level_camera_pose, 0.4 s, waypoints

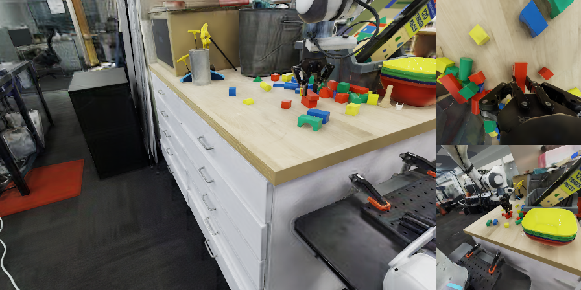R 298 258 817, 0 100 0, -100 0 -7, 29. Camera 306, -3 48 88, 100 6 0
R574565454500600500400500493029

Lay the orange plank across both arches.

R573554444500600500401500515000
